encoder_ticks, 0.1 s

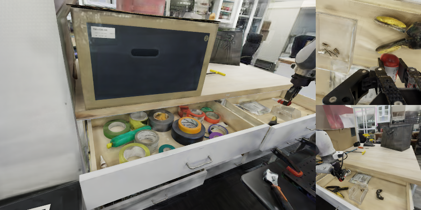R joints -33 13 -3 -144 -3 163 -43, 398 -284 -15, 7 -8 -99, -16 98 -9, 26. Camera 33 704 313, 78 -41 -48, -42 -90 9
1675,2196,2018,407,2017,3907,1557,26

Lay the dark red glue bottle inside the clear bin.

1620,2234,2027,477,2066,3843,1489,0
